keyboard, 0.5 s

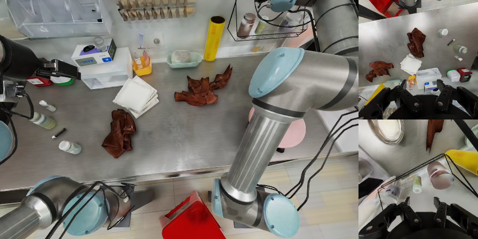R 445 410 821, 24 82 52, -92 1 40, 74. L -345 330 301, 2 88 47, -100 0 4, 88. Camera 746, 0 90 43, 100 0 0

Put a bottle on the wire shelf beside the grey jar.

R> a29 r4 s8 q1
